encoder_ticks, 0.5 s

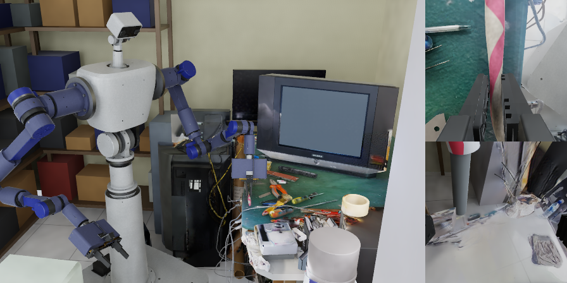R joints -127 67 108 -137 24 34 -11, 397 -417 53, 89 3 -46, 16 -95 26, 82. L joints 52 94 -68 -90 -20 104 25, 488 248 43, 19 -27 -94, -82 -57 0, 8. Base. Camera 1305 -1143 864, -55 76 -34, 81 59 0
605,2809,3276,492,2316,2435,1927,82,2635,3122,1279,1025,1826,3234,2330,8,0,0,2048

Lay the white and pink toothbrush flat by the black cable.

604,2809,3276,492,2316,2435,1927,82,2602,3141,1296,1072,1810,3221,2358,0,0,0,2046
